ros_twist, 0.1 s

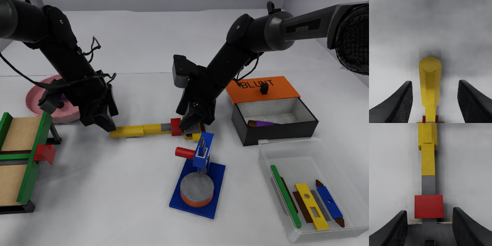R 436 -35 46, -4 55 -84, 100 6 0, 44. L 431 131 52, 3 -31 -95, 100 6 1, 45. Camera -2 -16 427, 74 -4 -67, -5 -100 0

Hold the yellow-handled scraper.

right_twist: {linear: {x: -0.002, y: 0.032, z: -0.053}, angular: {x: -0.01, y: 0.02, z: 0.01}}
right_gripper: {position: 0.045}
left_twist: {linear: {x: -0.001, y: -0.016, z: -0.056}, angular: {x: 0.00, y: 0.00, z: 0.00}}
left_gripper: {position: 0.044}
